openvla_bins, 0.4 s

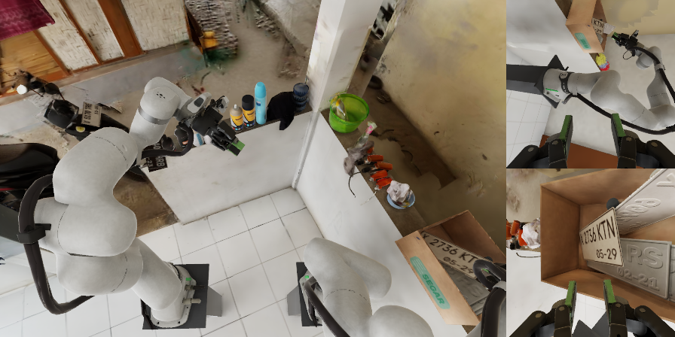R 747 334 861, 7 -8 99, 39 92 5, 36. L -48 -65 902, 80 59 9, 32 -29 -90, 50. Camera 1186, -1 -49 -87

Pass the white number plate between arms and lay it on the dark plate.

134 141 135 145 122 126 101 128 128 128 128 128 128 141
